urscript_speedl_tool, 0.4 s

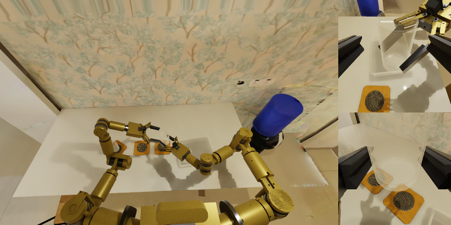R -55 957 514, -64 34 69, 74 0 68, 62. L -82 886 508, 88 47 4, 5 -1 -100, 87. Camera 1281, -2 78 62, 100 2 0

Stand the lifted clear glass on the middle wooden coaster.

speedl(in_tool([0.017, -0.018, 0.011, 0.00, 0.00, 0.00]), a=5) # right
rq_move(110) # right
speedl(in_tool([0.005, -0.002, 0.020, 0.00, 0.00, 0.00]), a=5) # left
rq_move(9) # left
